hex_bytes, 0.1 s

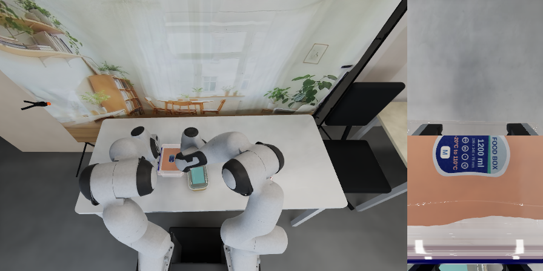R -111 1104 585, -16 99 0, 2 1 100, 48. L -281 1104 592, 16 99 -1, -1 1 100, 49. Camera 1255, -1 82 57, 100 1 0

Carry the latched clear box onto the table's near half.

8937B68248047FF7E25AB89B7A67E97FA80B7DF5CC
